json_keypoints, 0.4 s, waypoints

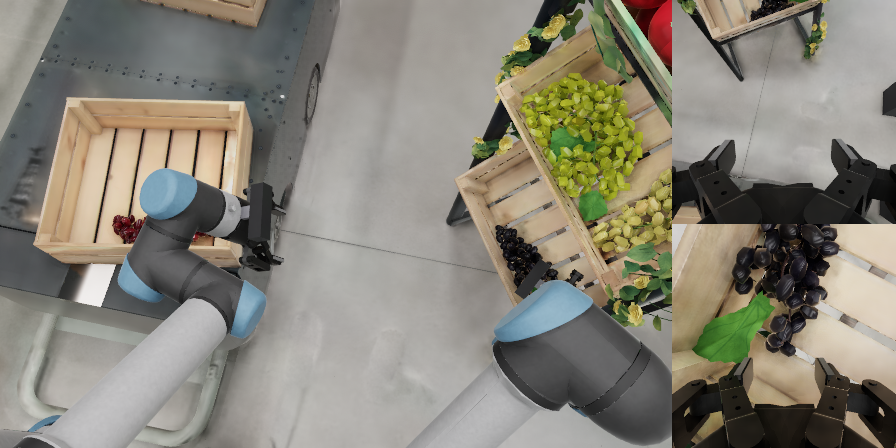R 580 -494 501, 32 -33 -89, 80 -40 44, 56. L 494 133 796, 17 -48 -86, -98 -19 -9, 85. Camera 168 -42 1788, 35 7 -93, 20 -98 0
{"right": {"points": [541.4, -454.1, 607.5, 549.8, -479.0, 484.5, 610.3, -509.5, 518.0]}, "left": {"points": [473.7, 190.2, 899.0, 443.1, 123.3, 790.7, 545.5, 142.7, 800.4]}}

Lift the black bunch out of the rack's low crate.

{"right": {"points": [565.4, -471.8, 539.6, 573.4, -495.8, 416.3, 633.6, -527.1, 449.5]}, "left": {"points": [473.8, 190.1, 899.2, 443.2, 123.2, 790.9, 545.7, 142.7, 800.5]}}
